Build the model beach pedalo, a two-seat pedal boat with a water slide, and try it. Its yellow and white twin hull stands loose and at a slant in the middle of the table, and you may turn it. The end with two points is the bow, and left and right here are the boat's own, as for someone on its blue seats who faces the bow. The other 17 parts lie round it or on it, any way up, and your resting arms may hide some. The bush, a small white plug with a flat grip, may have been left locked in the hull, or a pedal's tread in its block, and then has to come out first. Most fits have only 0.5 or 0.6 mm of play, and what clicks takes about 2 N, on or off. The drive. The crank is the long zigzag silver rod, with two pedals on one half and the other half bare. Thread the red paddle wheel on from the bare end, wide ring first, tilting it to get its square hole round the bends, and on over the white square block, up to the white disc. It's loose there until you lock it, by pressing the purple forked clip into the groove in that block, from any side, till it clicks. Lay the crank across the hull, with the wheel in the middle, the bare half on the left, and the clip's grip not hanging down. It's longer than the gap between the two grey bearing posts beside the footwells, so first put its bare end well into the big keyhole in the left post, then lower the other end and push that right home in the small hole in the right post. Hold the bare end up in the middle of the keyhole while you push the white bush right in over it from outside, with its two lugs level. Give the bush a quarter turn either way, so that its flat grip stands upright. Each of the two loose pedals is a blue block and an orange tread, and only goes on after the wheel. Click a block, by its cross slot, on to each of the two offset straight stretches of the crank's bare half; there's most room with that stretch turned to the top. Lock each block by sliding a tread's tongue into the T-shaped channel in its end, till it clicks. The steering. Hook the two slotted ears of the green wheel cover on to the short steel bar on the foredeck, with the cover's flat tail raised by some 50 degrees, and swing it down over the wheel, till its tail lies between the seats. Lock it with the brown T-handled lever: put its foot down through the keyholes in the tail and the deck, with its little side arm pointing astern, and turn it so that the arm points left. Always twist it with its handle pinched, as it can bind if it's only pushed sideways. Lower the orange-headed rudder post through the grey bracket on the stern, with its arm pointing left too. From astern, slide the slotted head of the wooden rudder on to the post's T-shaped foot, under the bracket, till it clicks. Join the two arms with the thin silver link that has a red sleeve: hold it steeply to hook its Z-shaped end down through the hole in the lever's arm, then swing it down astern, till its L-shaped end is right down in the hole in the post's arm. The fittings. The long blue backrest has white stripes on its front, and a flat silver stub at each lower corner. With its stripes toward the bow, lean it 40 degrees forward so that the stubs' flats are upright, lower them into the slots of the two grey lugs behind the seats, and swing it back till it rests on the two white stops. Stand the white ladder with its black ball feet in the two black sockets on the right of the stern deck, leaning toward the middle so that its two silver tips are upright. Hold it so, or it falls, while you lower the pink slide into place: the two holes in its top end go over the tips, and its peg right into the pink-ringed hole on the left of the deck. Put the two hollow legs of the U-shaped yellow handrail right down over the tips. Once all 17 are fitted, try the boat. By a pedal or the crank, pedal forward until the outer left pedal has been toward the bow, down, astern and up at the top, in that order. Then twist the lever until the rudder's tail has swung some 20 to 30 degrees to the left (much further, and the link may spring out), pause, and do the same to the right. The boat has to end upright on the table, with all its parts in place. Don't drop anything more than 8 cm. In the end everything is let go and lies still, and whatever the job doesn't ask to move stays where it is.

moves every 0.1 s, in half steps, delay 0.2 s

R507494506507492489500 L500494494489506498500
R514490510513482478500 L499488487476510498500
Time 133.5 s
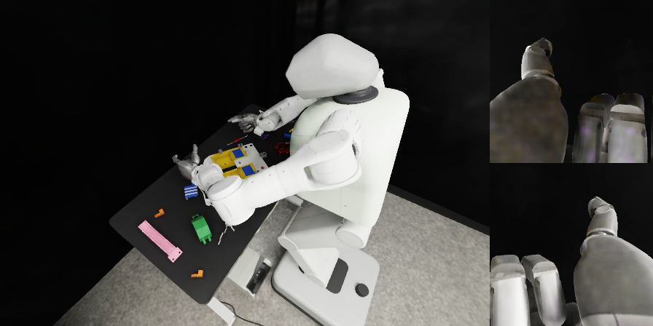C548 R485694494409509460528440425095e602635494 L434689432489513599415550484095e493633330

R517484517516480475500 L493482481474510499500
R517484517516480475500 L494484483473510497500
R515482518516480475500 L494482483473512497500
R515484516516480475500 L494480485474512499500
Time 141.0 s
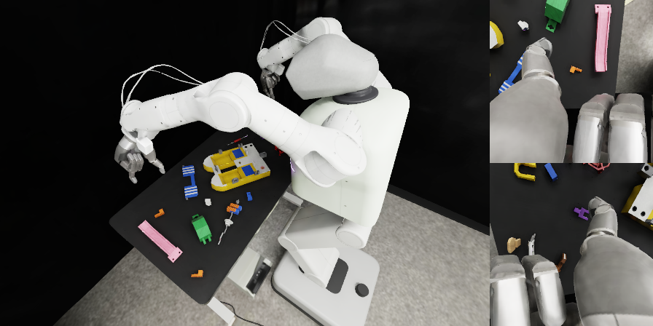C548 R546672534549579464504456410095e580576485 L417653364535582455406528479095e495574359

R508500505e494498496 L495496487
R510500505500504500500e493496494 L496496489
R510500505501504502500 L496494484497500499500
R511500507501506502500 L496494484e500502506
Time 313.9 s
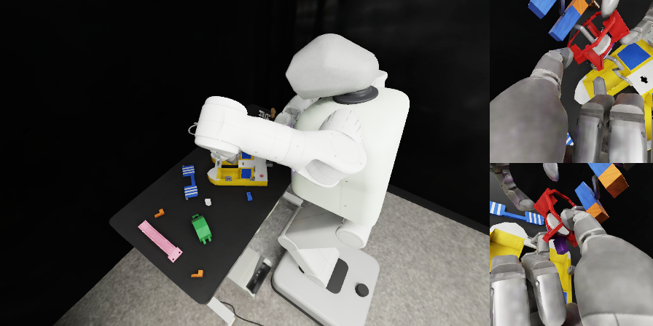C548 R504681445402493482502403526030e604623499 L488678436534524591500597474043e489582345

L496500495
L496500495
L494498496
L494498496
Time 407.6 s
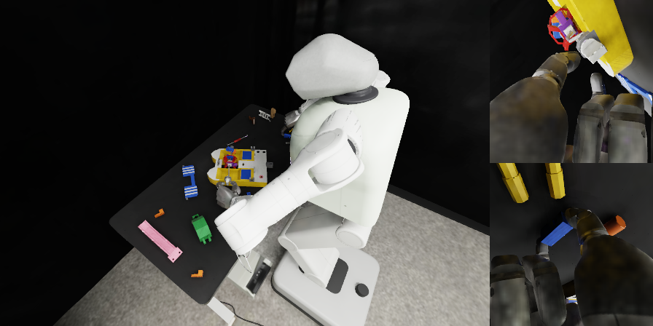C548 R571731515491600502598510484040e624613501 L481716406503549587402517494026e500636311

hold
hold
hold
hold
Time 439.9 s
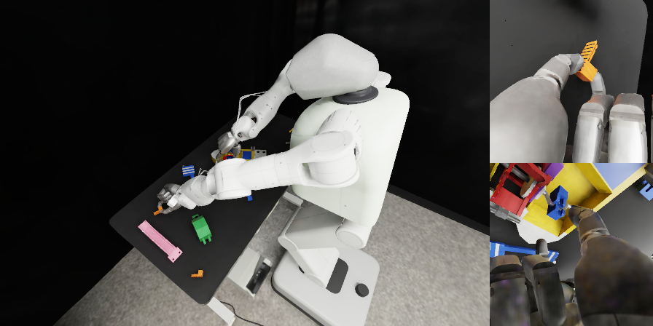C548 R481708436498600499600502497047e561613477 L405727376426549454446498584019e493635348

hold
hold
hold
R503498501494502500540 L509496507505496496490
R505496502487504499540 L518494514508492493490
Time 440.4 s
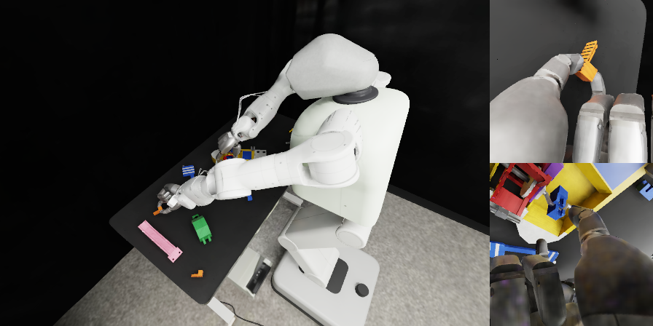C548 R481708436498600499600502497047e561613477 L404726376426549454446498584019e493634348

R508494503484506497527 L516490515511492494490
R508494503485506499510 L519490516512492493490
R505496502487504499505 L518492513510492492490
R505496502487506499500 L516492513510492492490
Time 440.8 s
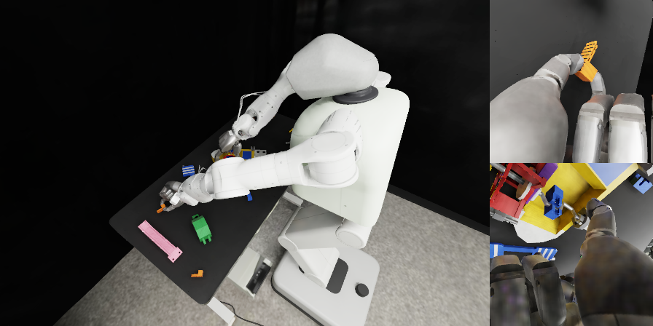C548 R482707436499599489600500494091e564614480 L409725380432556453441495580019e491631346

R506494504485506499500 L518492514510492492490
R508494503485506499500 L519490516512492493490
R508494503485506499500 L519492516512492493490
R505496502487504499500 L516494513510492492490
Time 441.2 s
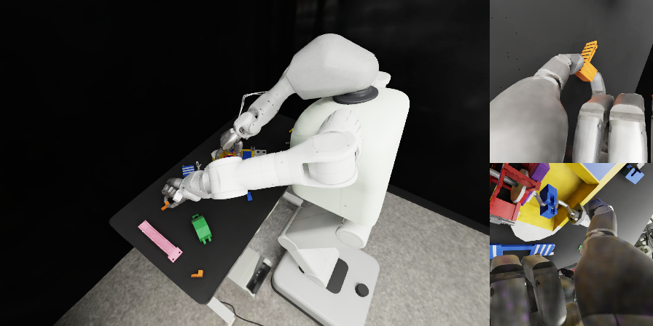C548 R483706437499598479599498490092e567615482 L413724383438564454436492577019e490628344

R505496502487504499500 L518492513510492492490
R505494502487506499500 L520492514510492492490
R506494504485506499500 L519492516510492492490
R507494502485506499500 L519492516512492491490
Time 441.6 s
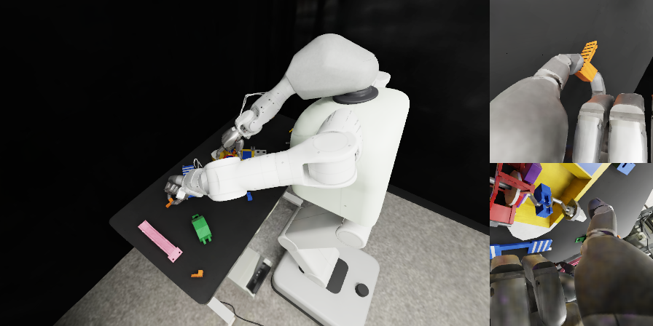C548 R484705437499595470599496487092e569617484 L416722386444570456432491573019e489626342

R507496502487504499500 L518492513511494494490
R505496502487504499500 L518492513511492494490
R506496504485506499500 L519492516510492492490
R506494504485506499500 L519492516510492492490
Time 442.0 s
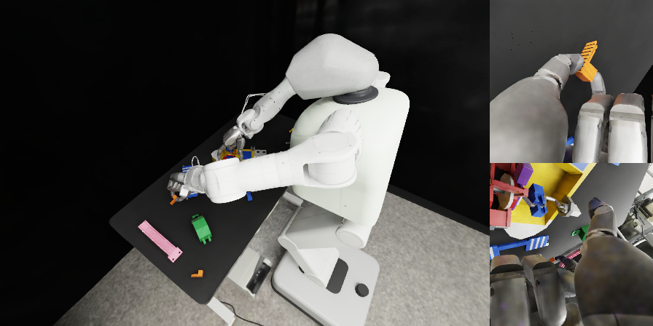C548 R486704437499591459598494484092e572618486 L421721389451577459427489567019e489624339

R508494503484506497500e508500505 L519492516512492491490e501506480
R505496502487504499500e506498504 L518494513510492492490e503508480
R505496502489504500500 L519496510510492492490
R505494502487506499500 L521494516512492491490
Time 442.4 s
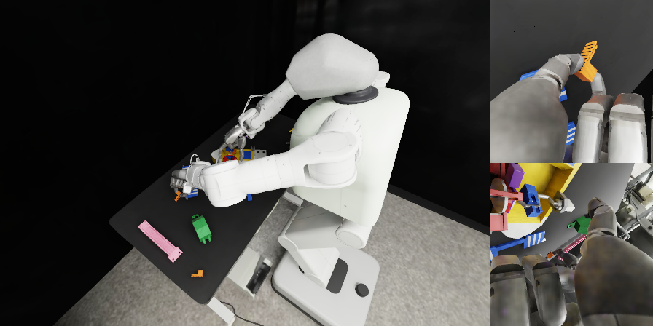C548 R487703438498587450598491481092e574619488 L425719393457582462423489563019e489624337

R506494504484506497500 L521492516512492491490
R508494503484506497500 L521492516510492492490
R508496503487504499500 L518494513509494495490
R505496502487504499500 L518494514511494494490
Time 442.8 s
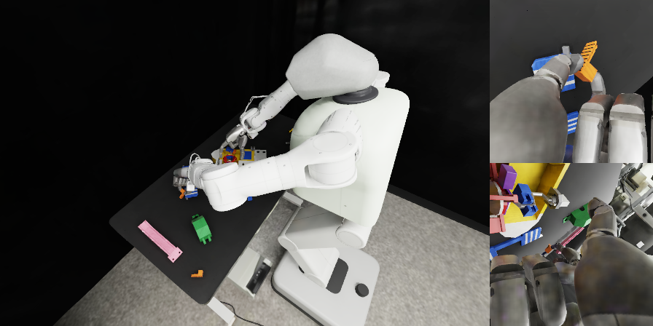C548 R488702438497581441597488478092e577621489 L429718396464587467419489557019e489624335

R505496502485506499500 L519494516512492491490
R508494503485506499500 L520492518512492491490
R508494503485506499500 L521492516512492491490
R507496502487504499500 L518494513510492492490e506512487
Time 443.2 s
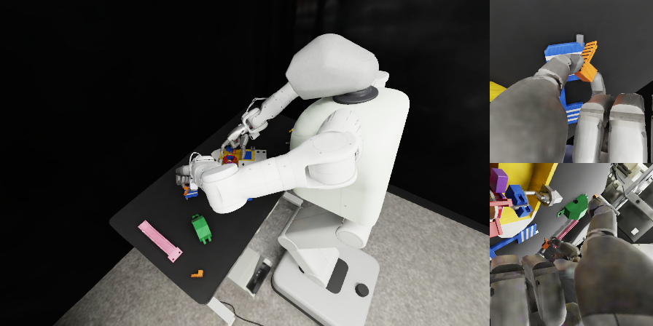C548 R490701439496574433596484476092e579623490 L433716399471591472415489552019e489624333

R507496502487504499500 L518494514510492492490e506514487
R506494504487506499500 L522496513510492492490
R506496504487506499500 L521494516510492492490
R507496502484506497500 L519494516512492491490
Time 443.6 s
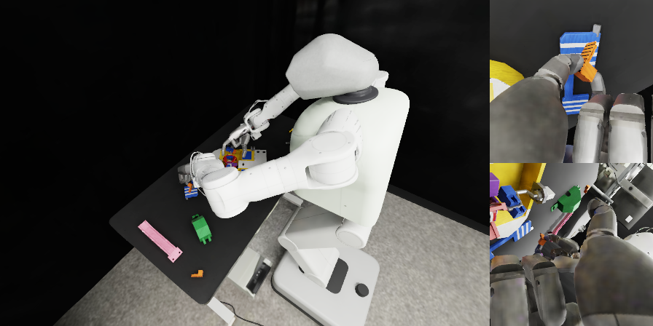C548 R491700439493567426595481474092e582625491 L438715402478595477412491546018e490625331

R507496502487504499500 L518494514511494494490
R503498503494502500500 L518494514511492494490
L519492516512492491490
L522492517512492491490
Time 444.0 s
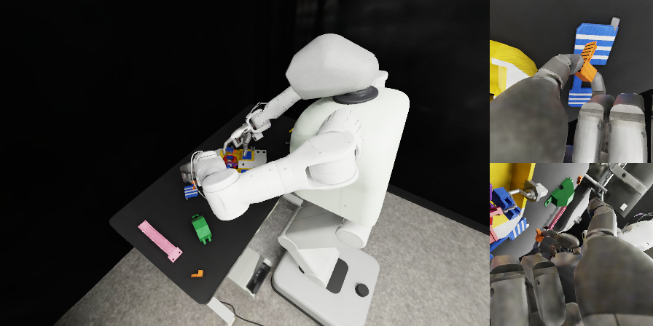C548 R492699440492560421594478473092e584626492 L442714406484597483409492541018e490626330

L522492517512492491490
L518494514510494492490
L516494513510492492490
L519494516510492492490
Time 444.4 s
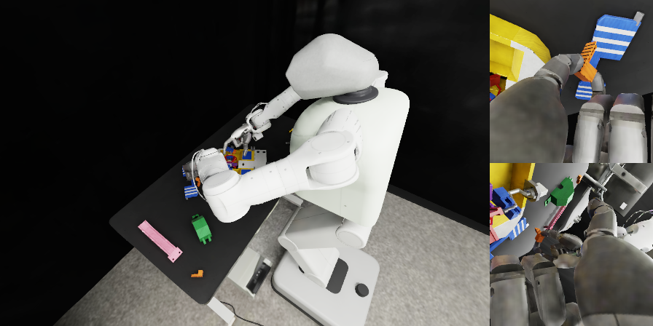C548 R492699440491560420594478473092e584626492 L447712410492599492406495535018e490627328

L522494517511492494490
L522492517512492493490e507514491
L518494514510492492490
L519496512510492492490
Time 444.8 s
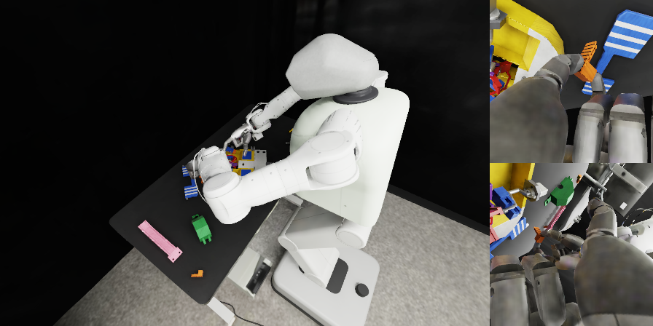C548 R492699440491560420594478473092e584626492 L450711413497600498404498529018e491627328

L521494516510492492490
L521492516510492492490
L520490518511490494490
L515488518509490496490e472418545
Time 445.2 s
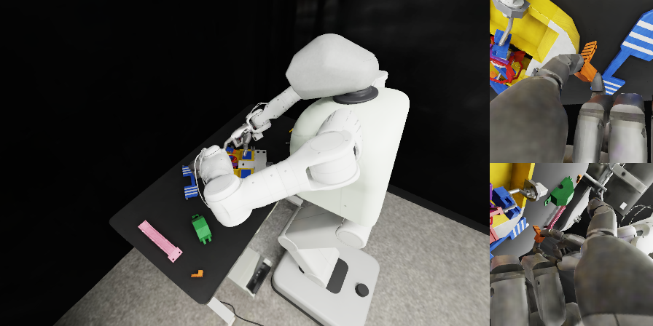C548 R492699440491560420594478473092e584626492 L455710416505600507403503524018e490625328

L507480519510492498490e487452526
L516486520511492494490
L520492518512492491490
L520490518512492491490
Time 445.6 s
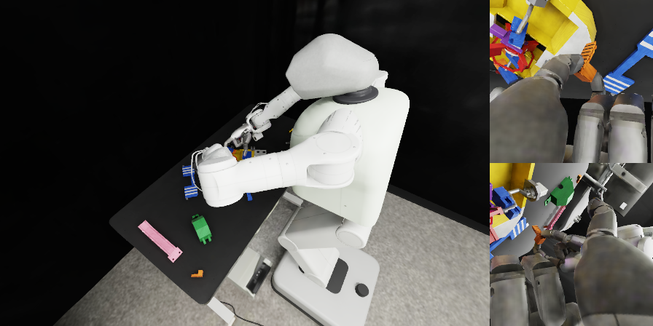C548 R492699440491560420594478473092e584626492 L459708419509599514402506517018e487615333

L518494514510494492490
L516494515511494494490
L519492516512492491490
L522492517512490491490e498486511
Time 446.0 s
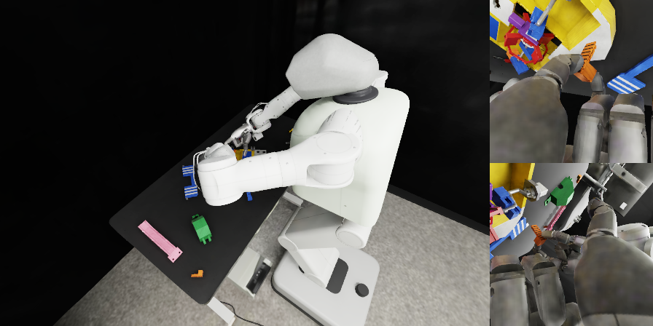C548 R492699440491560420594478473092e584626492 L463706423513596523401510514018e487614334

L522494517512492491490e496480517
L517490517511494494490
L516492513509494495490
L516494515509492495490
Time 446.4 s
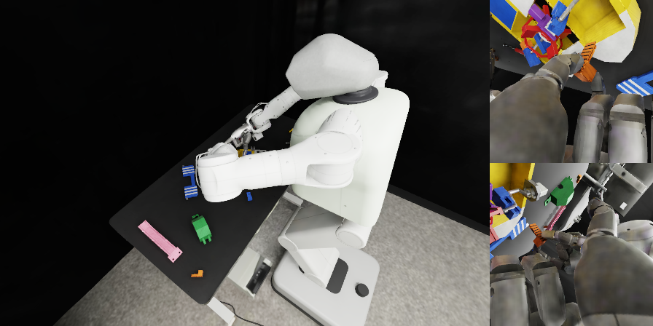C548 R492699440491560420594478473092e584626492 L468705426518593531402516509018e486613335

L516494515508492493490e497484516
L516494513508494493490e496476519
L512490515509496496490
L512496510507496495490
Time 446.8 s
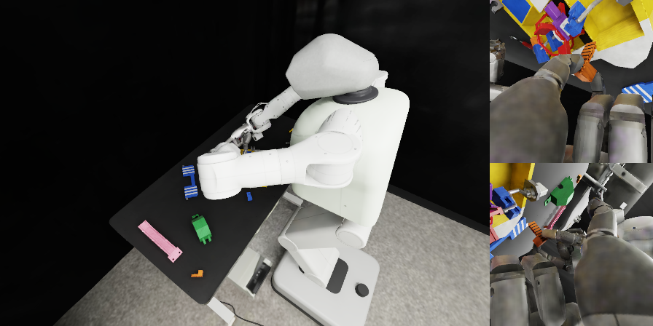C548 R492699440491560420594478473092e584626492 L471704429520591537402520505018e486612336

L511498507505496496490
L509500507506496498490e497480520
L508504505506498498490e497476527
L505500509504500499490
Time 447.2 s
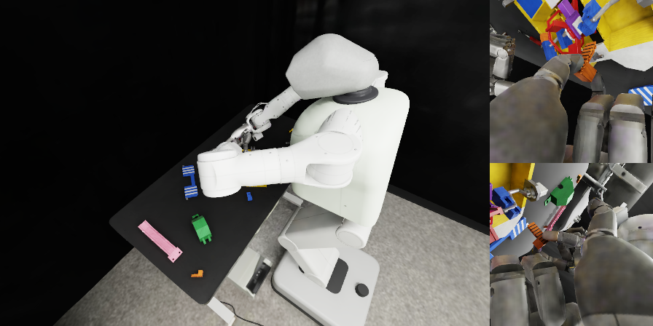C548 R492699440491560420594478473092e584626492 L473704430522588542403523503018e486611338

L507504506
L506504504504498499490
L506504504e499486520
L505504502501498497490e499480526
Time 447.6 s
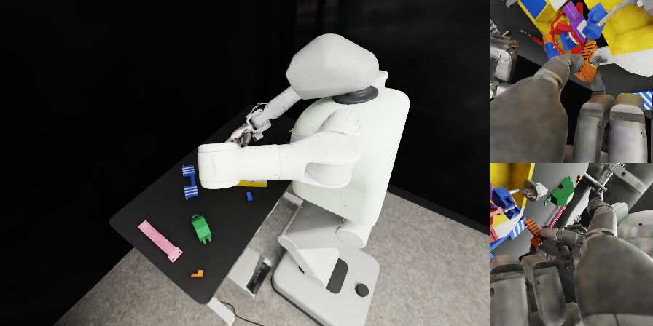C548 R492699440491560420594478473092e584626492 L475704432523587544403524503018e486609342

L503498507502498499490
L504502505
L505504502504498499490
L503502503
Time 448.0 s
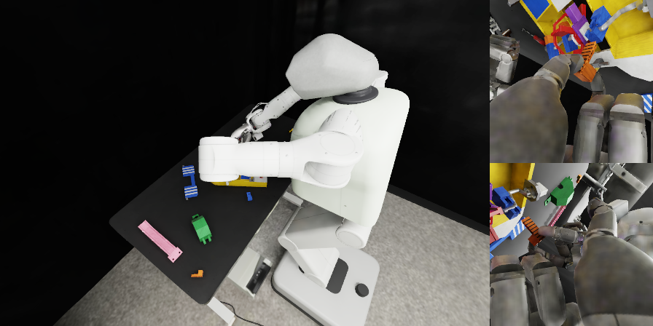C548 R492699440491560420594478473092e584626492 L476705432523586545403525501018e486607344

L503502503e501486521
L504502505502498499490e501482525
L505500507
L505504502504498499490
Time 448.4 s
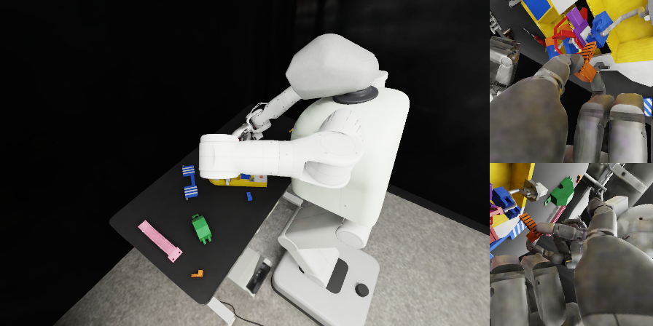C548 R492699440491560420594478473092e584626492 L477706433523585547403526501018e486607346

L503504503
Le500494511
Le501490513
hold
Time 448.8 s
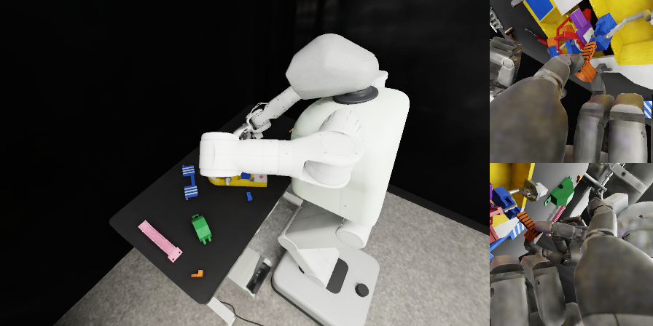C548 R492699440491560420594478473092e584626492 L478707433524584548404527500018e486607347

hold
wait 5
L504500499
L506502498501498502490
L504502499
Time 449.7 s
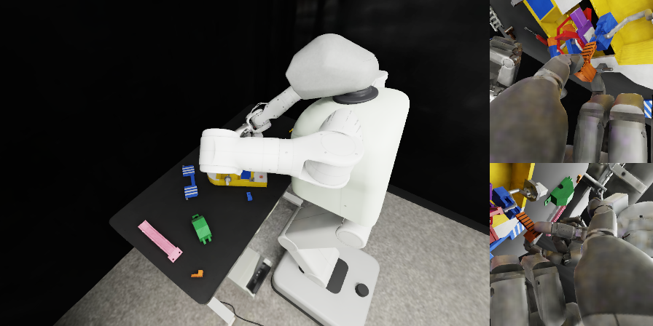C548 R492699440491560420594478473092e584626492 L478707433523584549404526500018e486606349

hold
hold
hold
hold
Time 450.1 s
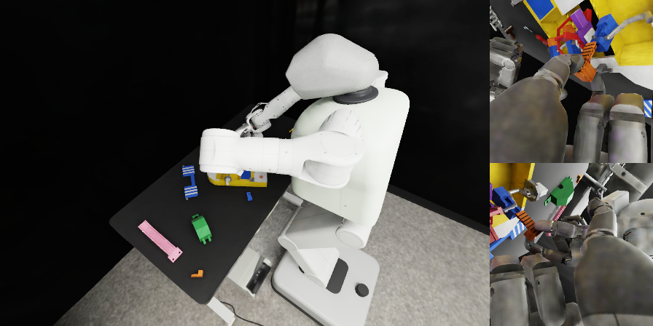C548 R492699440491560420594478473092e584626492 L478707433522584549403526500018e486606349

L502504499
L502506499
L502506499
L502506499
L502506499
L500506500e501494515
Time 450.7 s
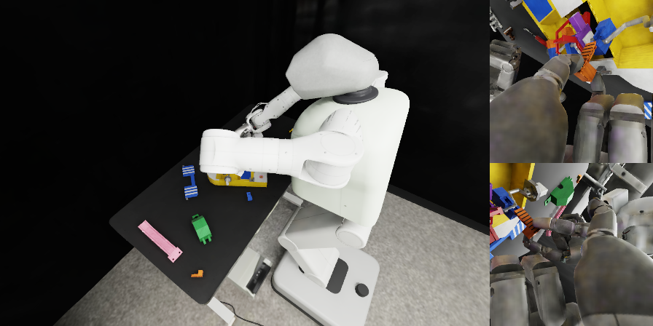C548 R492699440491560420594478473092e584626492 L479708433522584549403526500018e486606349

L500506500e502494516
L501504502
L503506501498500501490
L502504499
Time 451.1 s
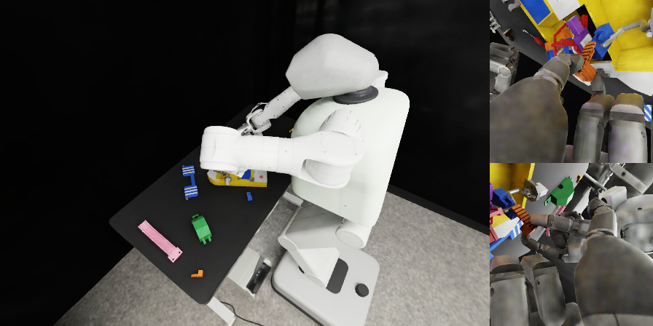C548 R492699440491560420594478473092e584626492 L479709433522584549403526500018e487606351

hold
hold
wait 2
L497502499
L496502500
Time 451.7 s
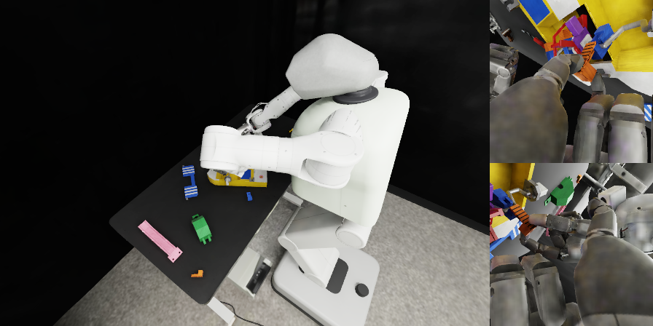C548 R492699440491560420594478473092e584626492 L479709433522585549403525500018e487606352

hold
hold
hold
hold
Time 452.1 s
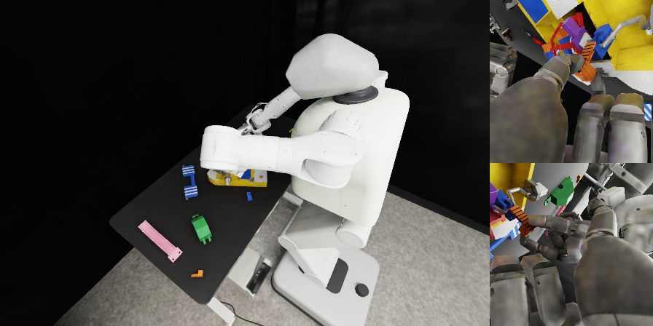C548 R492699440491560420594478473092e584626492 L479710433522585549403525500018e487606352

L502506499
L502508499502500499490
L504508499504500499490
L507510497
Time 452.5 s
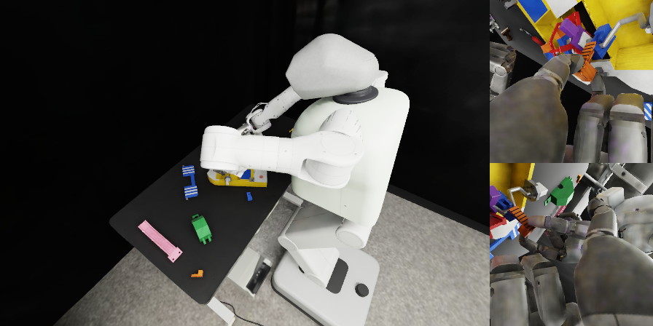C548 R492699440491560420594478473092e584626492 L478710433521584549403525499018e487607352

L507510497
L507512497
L510510498
L512510498
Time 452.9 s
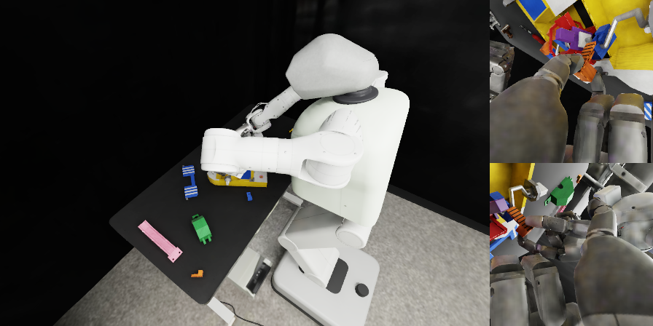C548 R492699440491560420594478473092e584626492 L477711433520584551403524499018e487608351

L510508498
L506508500
L504506500
L504504500
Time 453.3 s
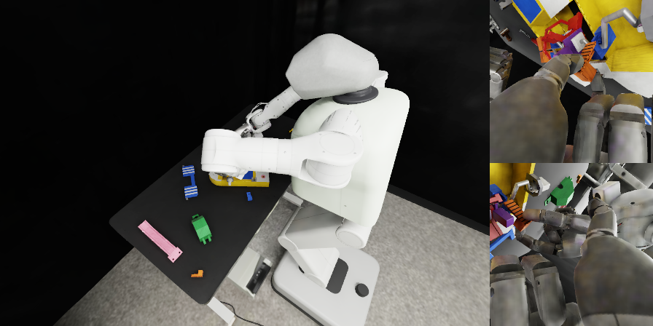C548 R492699440491560420594478473092e584626492 L479713433522584550403525499018e487609352

L505504502
L503506503
L503504503
hold
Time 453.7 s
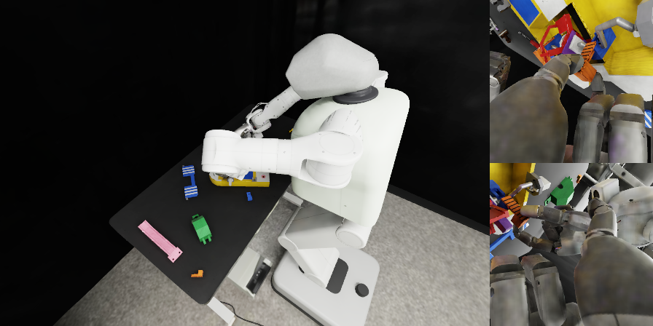C548 R492699440491560420594478473092e584626492 L480714433522584550403526499018e487610352

L499496503
L499496503
hold
hold
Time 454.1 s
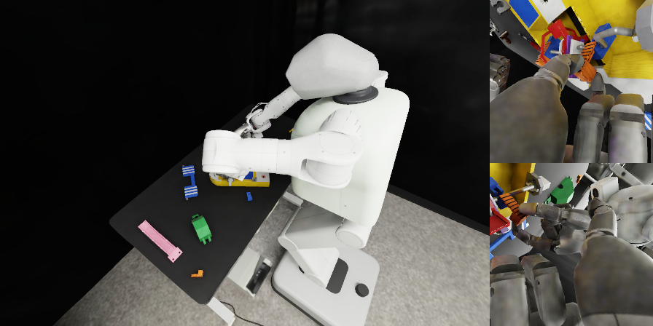C548 R492699440491560420594478473092e584626492 L480715433522584550403526499018e487611352

hold
L496500501501500491490
L496504501499500481490
L496506500499500479490
L496506500500500478490
L496506500500498478490
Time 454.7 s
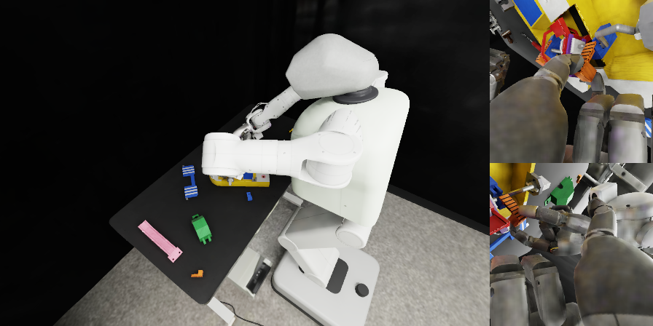C548 R492699440491560420594478473092e584626492 L479715433529582550406534500018e487611350

L495506498500498477490
L493506498500500477490
L493506498499500479490
L496506500499500479490
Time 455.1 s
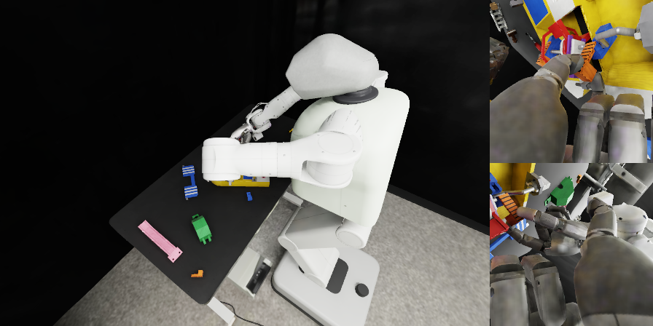C548 R492699440491560420594478473092e584626492 L478716433544575550414551499018e487613348

L496506500500500477490
L495506498500500477490
L495508498499500479490
L496508500499500479490
